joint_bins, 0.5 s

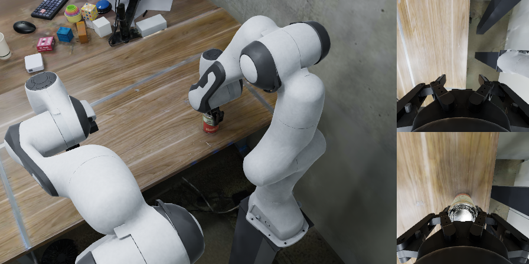R joints -3 1 0 -156 1 158 41, 399 -270 69, 0 0 -100, -100 0 0, 62. L joints 1 -40 -1 -153 0 113 45, 337 248 304, 1 1 -100, -100 -1 -1, 85. Camera -365 275 1264, 49 -32 -81, -54 -84 0

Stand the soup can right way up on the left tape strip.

131 102 127 132 162 96 101 66 118 145 149 129 97 142 151 255
